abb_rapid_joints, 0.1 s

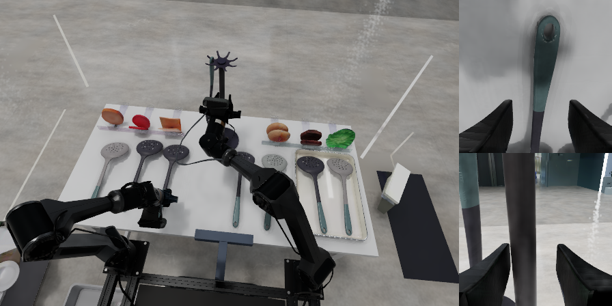R joints 51 131 -109 76 -56 -70, 517 35 266, 100 -7 -1, -7 -100 3, 37. L joints -41 70 -24 27 39 118, 184 224 70, 33 9 -94, -5 100 8, 45. Camera -133 -40 913, 54 4 -84, 11 -99 3
T_ROB_R: MoveAbsJ [50.9,131.5,-108.6,76.2,-55.6,-69.6], vmax, fine, tool0;
T_ROB_R: g_MoveTo 37.1;
T_ROB_L: MoveAbsJ [-40.7,70.5,-24.2,27.3,38.7,117.7], vmax, fine, tool0;
T_ROB_L: g_MoveTo 44.9;

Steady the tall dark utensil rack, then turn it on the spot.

T_ROB_R: MoveAbsJ [51.0,132.1,-109.0,76.2,-56.8,-68.0], vmax, fine, tool0;
T_ROB_R: g_MoveTo 38.4;
T_ROB_L: MoveAbsJ [-40.8,70.8,-23.4,28.5,40.1,117.8], vmax, fine, tool0;
T_ROB_L: g_MoveTo 46.2;
